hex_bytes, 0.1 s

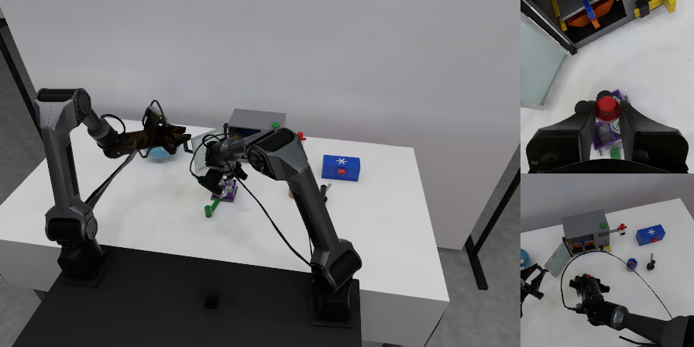R -97 767 918, 8 75 66, 82 32 -47, 21. L -242 688 998, 80 23 56, -54 -16 83, 29. Camera 888, 0 65 76, 100 0 0

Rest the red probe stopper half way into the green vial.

7E77ED809803843721D73800800800800800800B5A
